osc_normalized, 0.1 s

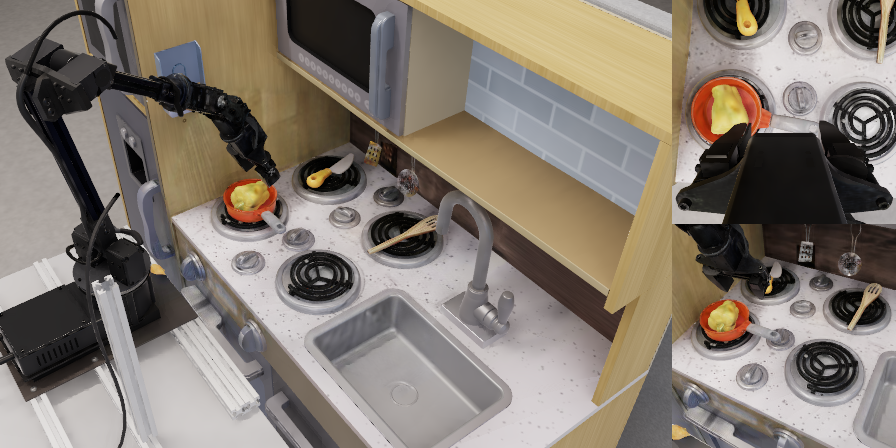R 270 57 149, 42 -1 -91, 5 -100 4, 52. Camera -207 -739 832, 47 60 -65, 79 -62 0

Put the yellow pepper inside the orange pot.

done
